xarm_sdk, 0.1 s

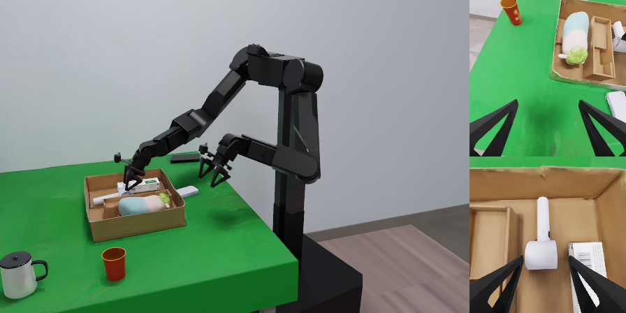R 746 -150 82, 53 -12 -84, -21 -98 1, 75. L 528 169 174, 64 0 -77, 0 -100 0, 98. Base. Camera 1212 1541 827, -48 -81 -34, -86 51 0
right.set_servo_cartesian([745.7, -149.6, 81.9, 179.6, -32.9, -11.7])
right.set_gripper_position(634)
left.set_servo_cartesian([527.5, 169.0, 174.5, 179.9, -39.6, -0.1])
left.set_gripper_position(834)
base.move(0.0, 0.0, 0.0)

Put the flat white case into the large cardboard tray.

right.set_servo_cartesian([736.8, -147.7, 116.1, 179.9, -33.5, -11.3])
right.set_gripper_position(756)
left.set_servo_cartesian([527.4, 169.1, 174.3, 179.9, -39.5, -0.1])
left.set_gripper_position(847)
